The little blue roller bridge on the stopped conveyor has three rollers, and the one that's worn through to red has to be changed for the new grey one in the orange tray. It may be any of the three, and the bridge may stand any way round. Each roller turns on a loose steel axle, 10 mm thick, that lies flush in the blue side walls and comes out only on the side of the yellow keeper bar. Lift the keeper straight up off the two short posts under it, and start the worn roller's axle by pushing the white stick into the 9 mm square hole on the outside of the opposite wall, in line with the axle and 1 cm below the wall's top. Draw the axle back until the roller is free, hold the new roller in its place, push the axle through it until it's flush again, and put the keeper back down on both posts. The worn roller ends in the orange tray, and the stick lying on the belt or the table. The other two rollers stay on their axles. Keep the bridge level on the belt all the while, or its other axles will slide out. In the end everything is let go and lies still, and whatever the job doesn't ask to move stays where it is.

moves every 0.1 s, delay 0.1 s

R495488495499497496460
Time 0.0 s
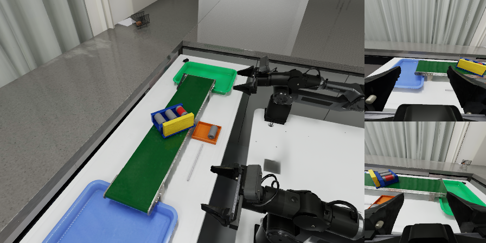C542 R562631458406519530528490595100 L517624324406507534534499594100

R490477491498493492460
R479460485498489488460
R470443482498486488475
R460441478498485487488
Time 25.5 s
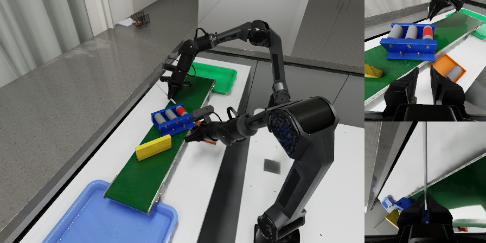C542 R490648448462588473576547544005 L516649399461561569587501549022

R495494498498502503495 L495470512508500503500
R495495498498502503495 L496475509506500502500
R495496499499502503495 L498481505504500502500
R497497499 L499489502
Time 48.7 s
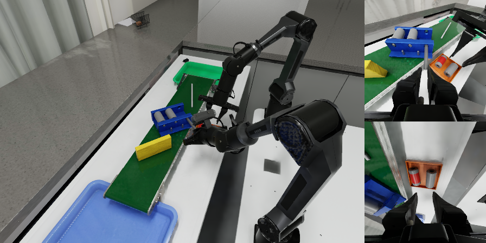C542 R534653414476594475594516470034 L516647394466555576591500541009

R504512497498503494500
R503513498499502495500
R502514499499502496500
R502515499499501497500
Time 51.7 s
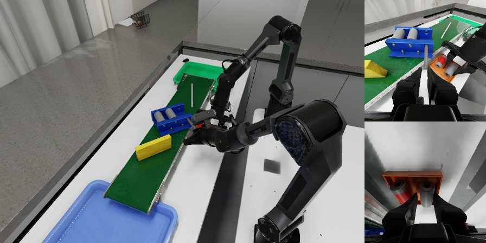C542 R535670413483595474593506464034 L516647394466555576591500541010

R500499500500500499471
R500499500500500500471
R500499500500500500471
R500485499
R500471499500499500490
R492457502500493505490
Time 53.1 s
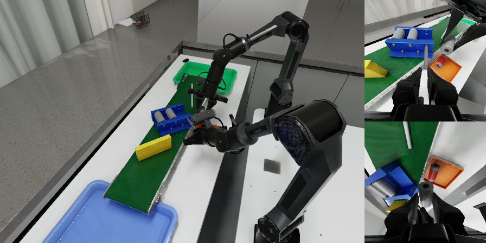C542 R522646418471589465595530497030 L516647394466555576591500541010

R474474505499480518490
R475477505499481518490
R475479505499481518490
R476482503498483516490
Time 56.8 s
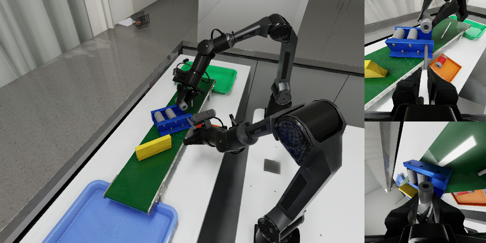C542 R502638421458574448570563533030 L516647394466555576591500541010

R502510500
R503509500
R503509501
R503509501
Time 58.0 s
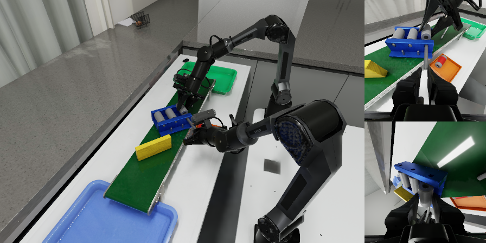C542 R503645421459575449572561532030 L516647394466555576591500541010

R501508499
R501510500
R501508499
R501505499
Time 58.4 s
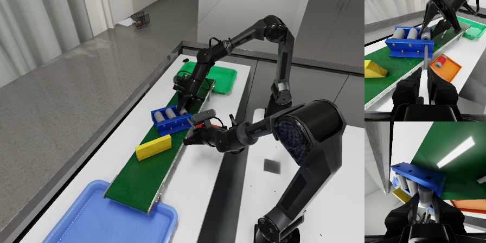C542 R503647421458575449572562532030 L516647394466555576591500541010

R502502499
R502501499
R502502499
R502501499
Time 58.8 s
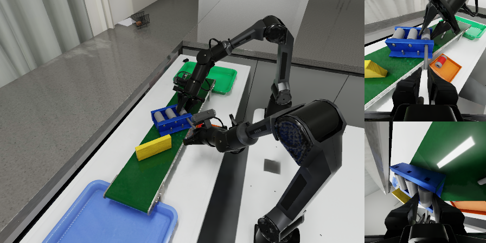C542 R502648421458575449572562532030 L516647394466555576591500541010

R502501499
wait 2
R501501500
R501501501
L499500503
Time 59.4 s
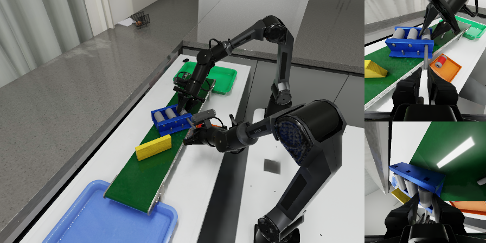C542 R503648421459575449572562533030 L516647394466555576591500541010

L497500506
L496499509
L496499510
L495499512
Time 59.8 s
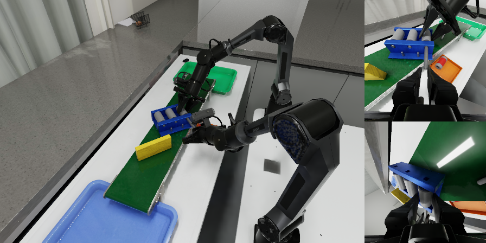C542 R503648421459575449572562533030 L515647396466555576591500541010

L494499514
L493499517
L492499519
L492499519
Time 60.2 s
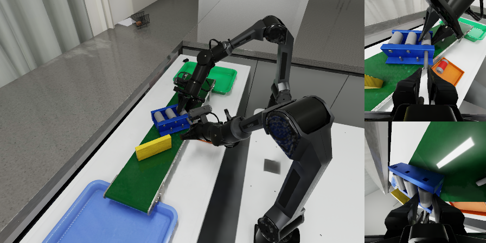C542 R503648421459575449572561533030 L513647401466556576592501540009

L492498519
L492498518
L493498517
L495497511
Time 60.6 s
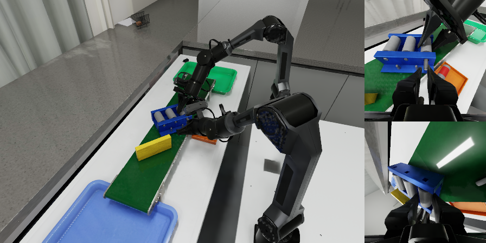C542 R503649421459576449572561533030 L510648407466556576592501540009

L498497506
L500497502
L500497501
L500497501501500500514
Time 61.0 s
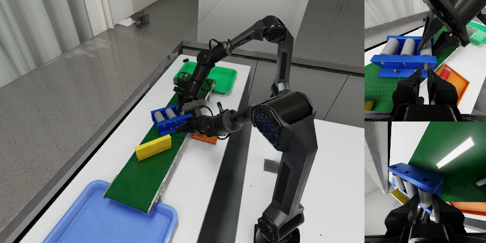C542 R503649421459575449572561533030 L509648409466556576592501540009

L500497501501500500508
L500497500501500500505
L500498500
L500498500
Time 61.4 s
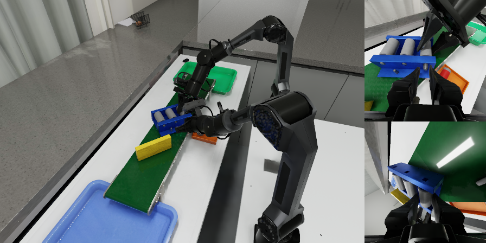C542 R503649421459575449572561533030 L510648409466556576592501540018

L499498500
L502498495
L504499490
L505499488
L505498488
L503498489
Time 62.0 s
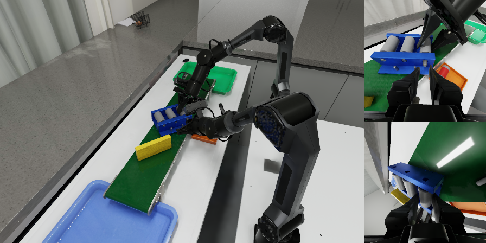C542 R503649421459575449572561533030 L511648407467556576592500540018

L503498490500499500500
L501499493
L500499495
L499500495500499500482
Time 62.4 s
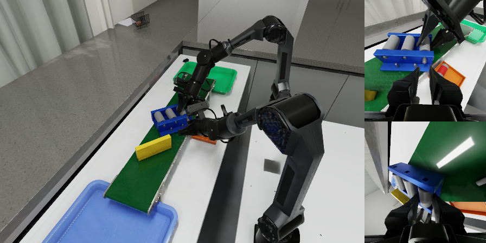C542 R503649421459575449572561533030 L512647405467556576592500540018

L499501495500499500482
L499501495500499500495
L499500496
L499499498
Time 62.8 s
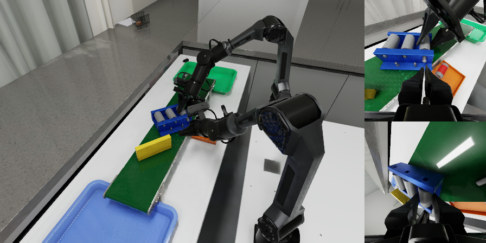C542 R503649421459575449572561533030 L512648405467556576592500540000

hold
L498500502
L497501505
L497501505
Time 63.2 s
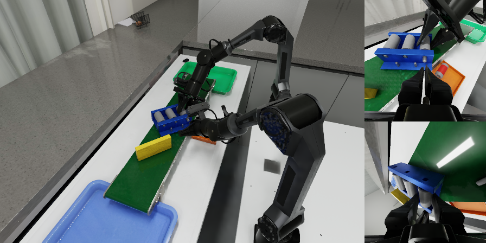C542 R503649421459575449572561533030 L512647405467556576592500540000

L497501505
L498502504
L498503503
L498503503
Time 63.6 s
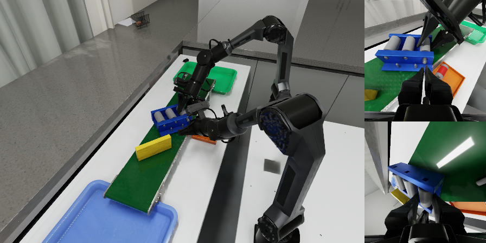C542 R503649421459575449572561533030 L512647405466555576592500540000

L498503503
L499503502
L500502501
hold
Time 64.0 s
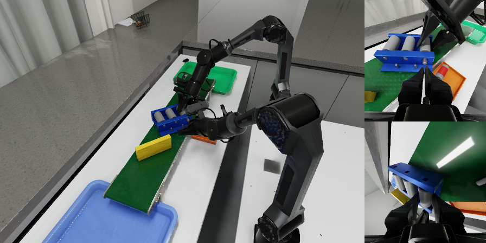C542 R503649421459575449572561533030 L512647406466555576592500540000

hold
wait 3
R500499500 L498500503
R500497500 L496500507
R500497500 L496500508
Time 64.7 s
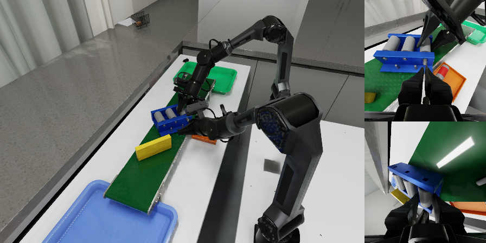C542 R503648421459575449572561532030 L511647407466555576591500540000

R500498500 L496501508
L497501506
L497501506
L497501506499499500500
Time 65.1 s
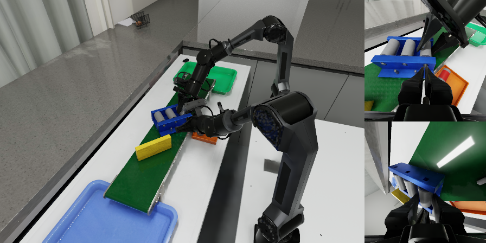C542 R503648421459575449572561532030 L509647409466555576591500541000

L497501505
L499501503
L499500502
L499500502
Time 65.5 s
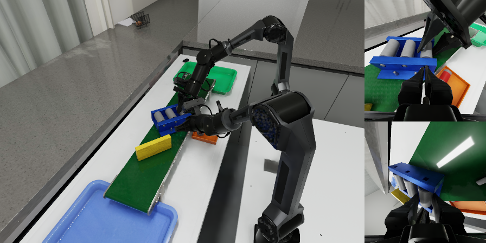C542 R503648421459575449572561532030 L509648410465556575591500542000

L499500502
L499500502
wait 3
R501499499499500500514 L506498488
R501499499499500500510 L511495476
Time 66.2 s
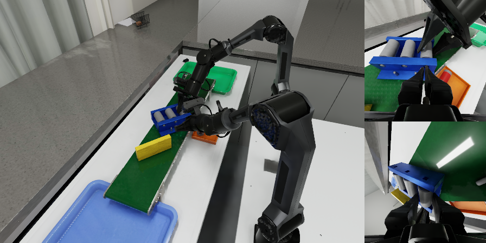C542 R503648422459576449572561533030 L509648411465556575591500542000

R505493502500500500507 L517494464
R510489505 L520489459
R513486507 L520488458
R511491507 L515491470
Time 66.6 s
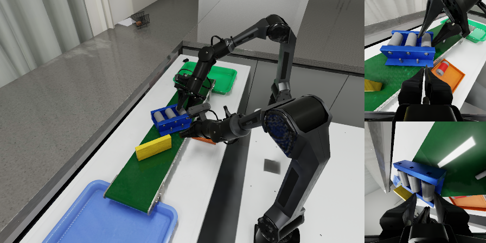C542 R504645421458575448571562533039 L513647402465557575591500542000

R508493506503497499500 L516493470
R506493504506494500500 L518494466
R504489503508492502500 L521494459500501499500
R502492503506494502500 L517498468
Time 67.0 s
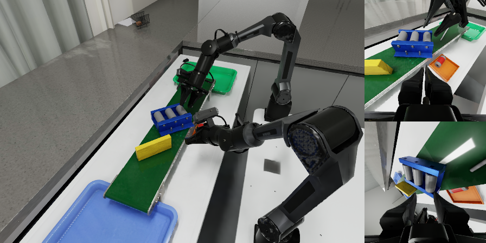C542 R507638422459575448568563537039 L518642390465555576591500542000

R496497498507491503500 L517500467
R491500494509489505500 L519501463497501499500
R489502493509489505500 L517503466497500498500
R486507490511487505500 L515506470496500498500
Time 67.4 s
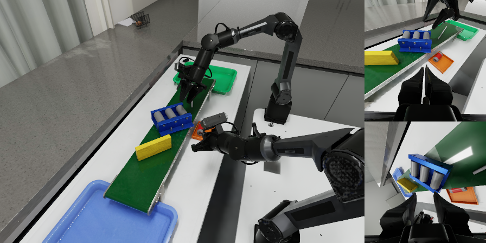C542 R505632420460576449560564548039 L523638380465553577591500541000

R482508488512485506500 L513508473496500498500
R479508486514483507500 L509510480496499498500
R478507484515482508500 L505512486496499498500
R478507484515482509500 L502513491496499498500
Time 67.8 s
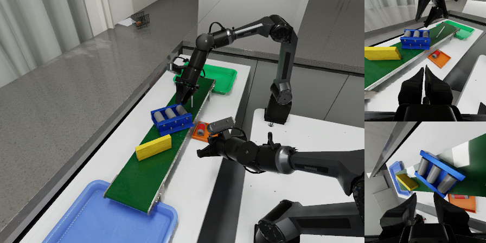C542 R500631415463579451545561565039 L526636374465552578591500540000

R478506483515483510500 L502513492496499498500
R478505482515483511500 L502513493496499498500
R477504482515483511500 L502513494496499498500
R477503481515483512500 L501510495496499498500
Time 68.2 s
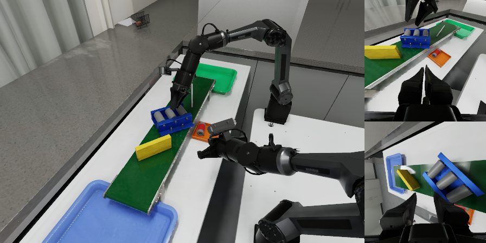C542 R495631409465582455526555579039 L526637374466553578591500540000

R477502480514483512500 L500508496497499499500
R477501479514484513500 L500505497
R477499478515484514500 L500504498
R477498477515484515500 L499502499
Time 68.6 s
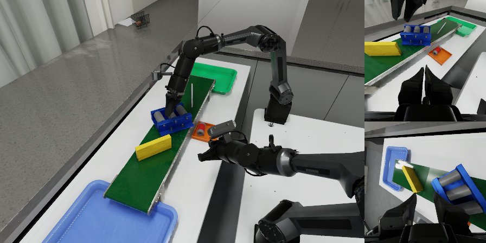C542 R489630400465584458503545589039 L526639372465555576591500541000

R477497476515484516500
R477495475514484516500
R478494474514485517500
R479492474514485517500
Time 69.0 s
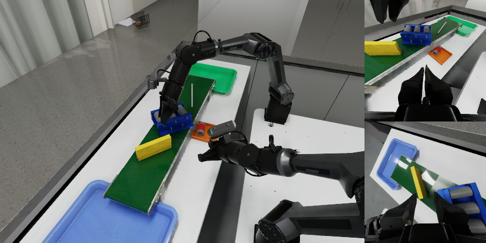C542 R485629391463585463480531593039 L526639372465555576591500541000

R480492474514486518500
R482493483510491515500
R483496486508493513500
R484499487507494513500
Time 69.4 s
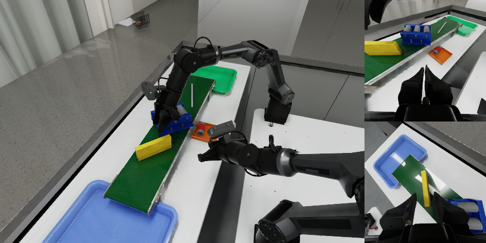C542 R482628381459585467460516590039 L526639372465555576591500541000

R484499489507494513500
R484498492506495513500
R483497494503497512500
R483496497502499511500
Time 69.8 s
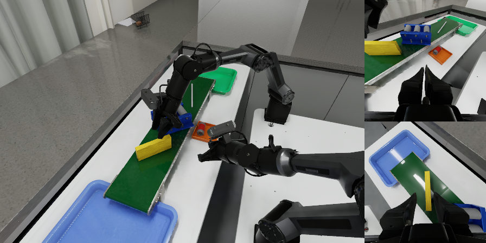C542 R481631376458585470452508588039 L526639372465555576591500541000

R484498499501500511500
R484500500501500510500
R485501500501500510500
R486497500500499510500
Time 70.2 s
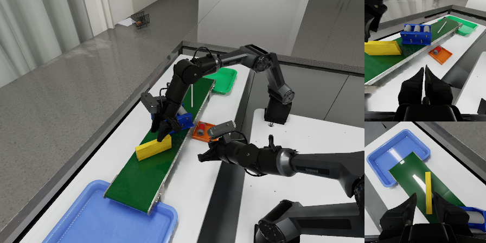C542 R480633376457585470451506587039 L526639372465555576591500541000

R486496500500500509500
R486492501500500509500
R486490500500500509500
R486490501500500509500
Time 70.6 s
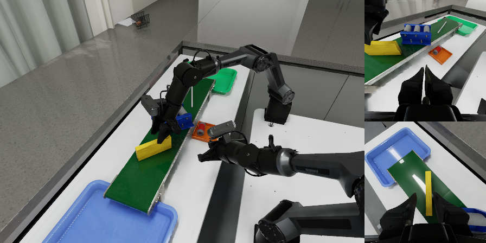C542 R480635375457585470451505587039 L526639372465555576591500541000

R486490501500500509500
R488491500500500508500
R491493500500501506500
R495495500500501504500
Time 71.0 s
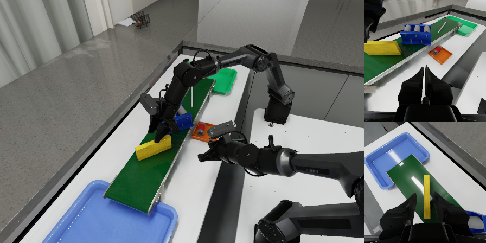C542 R478634375452583470450502587039 L526639372465555576591500541000

R498497500
R500498499
R500498500
R500497500
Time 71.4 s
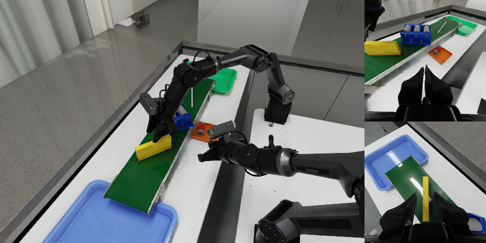C542 R477633376450582471450501587039 L526639372465555576591500541000

R500498500
R500498500
R500498500
hold
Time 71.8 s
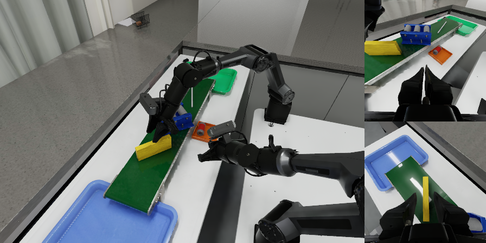C542 R477633376450582471451501587039 L526639372465555576591500541000

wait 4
R499512499
R498525498
R498530498
R499529499
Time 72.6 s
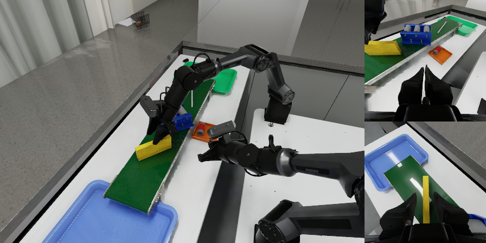C542 R477636375450581471451501587039 L526639372465555576591500541000

R499520499
R499513499
R499508499
R499507500
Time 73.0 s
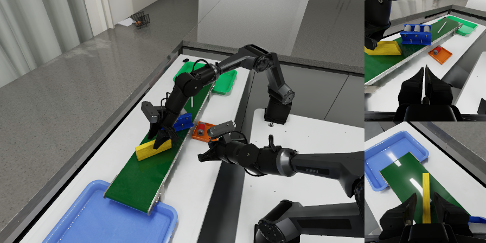C542 R477641375449581470451501587039 L526639372465555576591500541000

R500508500
R500507500
R500506500500501499460
R500504500500501499460
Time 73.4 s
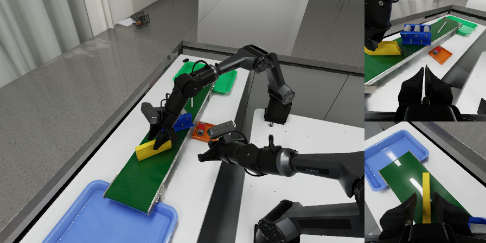C542 R477642375449581471451501587031 L526639372465555576591500541000

R500502500500501499477
R500501500500500500483
R500501500500500500483
R500501500500500500483
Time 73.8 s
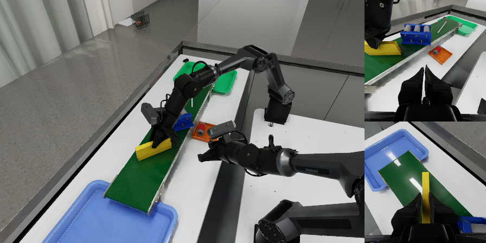C542 R476642375449581471451501587017 L526639372465555576591500541000

R500491500
R501481500
R501475501
R501469501
R501475501
R501483501
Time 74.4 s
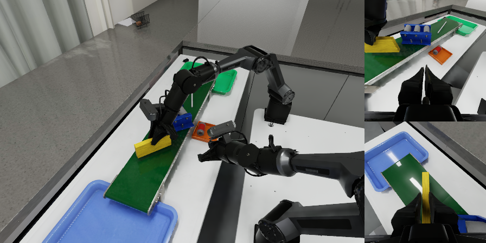C542 R476638375450582471451501587017 L526639372465555576591500541000

R501489501
R501490501
R501490501
R501491501
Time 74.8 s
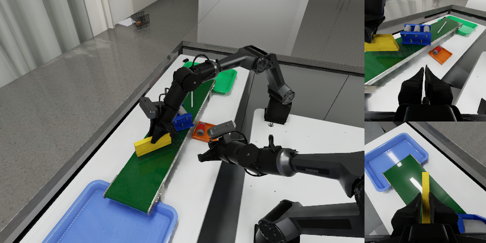C542 R476637375450582471451501587017 L526639372465555576591500541000

R500492501
R500492500
R500493500
R500495500
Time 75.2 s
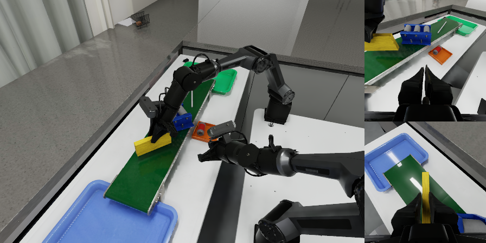C542 R476636375450582471451501587017 L526639372465555576591500541000

R500496500
R500498500
hold
hold
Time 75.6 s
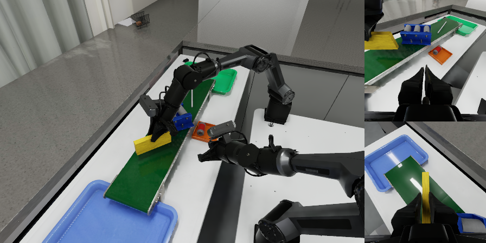C542 R476635375450581471451501587017 L526639372465555576591500541000

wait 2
R510497509
R520494517500502500490
R528492524500503500490
R529492526499503501490
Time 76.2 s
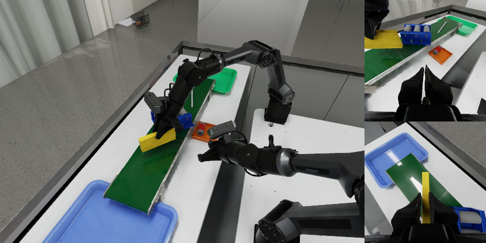C542 R482633378450582471452501588017 L526639372465555576591500541000

R528494528499504501490
R518498523500503501490
R517500525500503500490
R519501529500503500490
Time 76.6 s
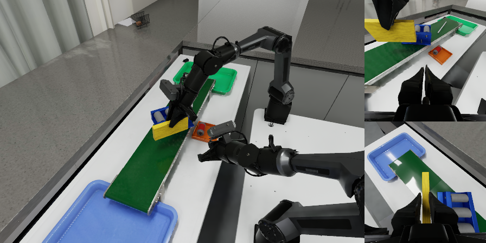C542 R492628386449581472454501589017 L526639372465555576591500541000

R521503531501503499490
R514504524
R503511520
R496517519
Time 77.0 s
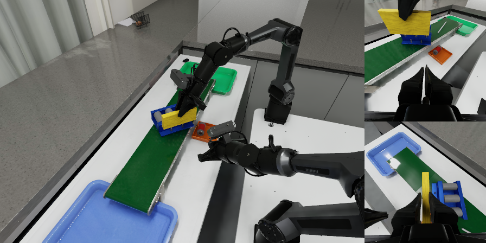C542 R499624395447581474457500590017 L526639372465555576591500541000

R493520518500501498490
R493520515
R493517510
R494518506
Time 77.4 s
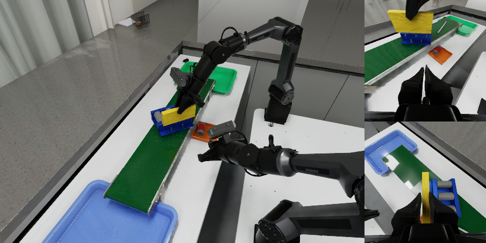C542 R498626400447581475457500590017 L526639372465555576591500541000

R496520503
R496522501
R496523501
R496523501
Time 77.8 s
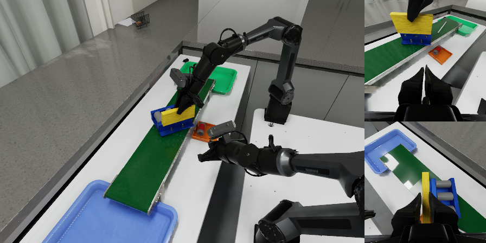C542 R497628401446581475457500590017 L526639372465555576591500541000

R496522501
R496520501
R496519501
R497518501
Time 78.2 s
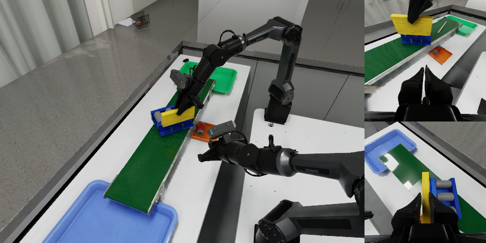C542 R497629402446580474457500590017 L526639372465555576591500541000

R497518501500501497490
R498516501
R498511500
R499505500
